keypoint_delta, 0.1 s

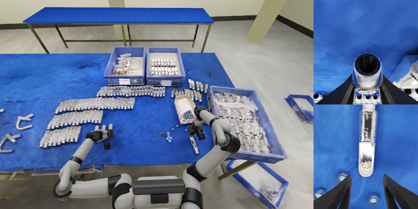R 298 931 463, 5 98 -20, -97 0 -24, 43. L -365 988 498, -7 87 49, -99 0 -14, 28. Camera 1013, 1 77 63, 100 -2 0

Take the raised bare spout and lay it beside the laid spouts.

R502503499505499495496498494 L499502501530500505473500497
